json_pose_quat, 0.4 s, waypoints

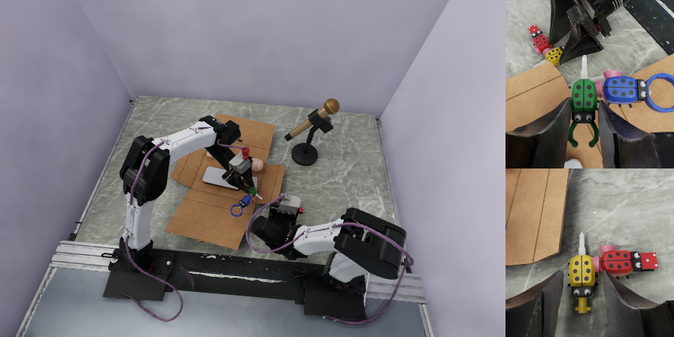R 216 -139 30, 92 -10 -38, -11 -99 -1, 40. L 241 -18 132, -53 -74 -41, -81 58 0, 26. Camera -173 -46 924, 53 2 -85, 8 -100 2
{"right": {"position": [0.216, -0.139, 0.030], "rotation": [0.027, 0.829, -0.048, 0.557], "gripper": 0.040}, "left": {"position": [0.241, -0.018, 0.132], "rotation": [0.483, 0.383, -0.747, 0.248], "gripper": 0.026}}

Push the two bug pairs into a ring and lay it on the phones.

{"right": {"position": [0.214, -0.135, 0.024], "rotation": [0.020, 0.838, -0.037, 0.544], "gripper": 0.039}, "left": {"rotation": [0.484, 0.383, -0.747, 0.248], "gripper": 0.000}}
